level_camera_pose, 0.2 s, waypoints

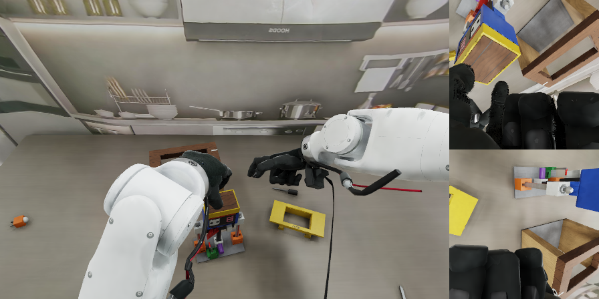R 104 509 398, -76 43 -49, 1 -75 -66, 87, tips -60 -99 178, -56 -210 179, -15 -132 119, 0 -126 108, 13 -127 98. L -8 440 323, 40 92 -4, -9 8 99, 29, tips -12 136 189, -11 175 184, -9 142 118, 2 139 106, 16 129 87. Camera 694, 1 69 72, 100 -1 0
R526627349424543451501425434087t500500500i500500500m500500500r500500500l500500500 L498610331540592496491508599029t500500500i500500500m500500500r500500500l500500500

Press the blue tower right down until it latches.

R531632349428554457494433426089 L498611329548587493495511599031
